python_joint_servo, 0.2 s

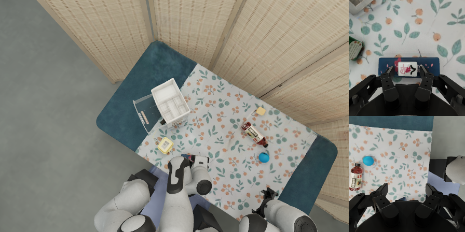R joints 1 -40 0 -154 -1 114 45, 332 -249 316, 0 -2 -100, -100 -2 0, 85. L joints 71 -17 -112 -162 2 172 -113, 330 57 58, 22 17 -96, 40 -91 -7, 58. Camera 316 193 1241, 15 9 -98, 54 -84 0
right.servo_j([0.013, -0.703, 0.007, -2.684, -0.020, 1.983, 0.788])
right.gripper.move(0.085)
left.servo_j([1.235, -0.295, -1.958, -2.833, 0.042, 2.995, -1.977])
left.gripper.move(0.058)

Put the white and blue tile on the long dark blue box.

left.servo_j([1.215, -0.292, -1.938, -2.833, 0.042, 2.989, -1.976])
left.gripper.move(0.063)
